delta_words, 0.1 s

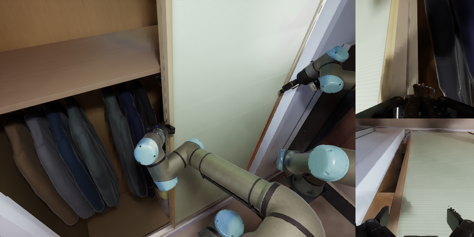R 612 645 921, -23 88 41, -88 0 -48, 88. L -66 648 650, 10 46 88, -99 0 11, 0. Camera 2063, 0 69 73, 100 0 0

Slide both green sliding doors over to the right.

L right 13 away 6 tipaway 0 close 1
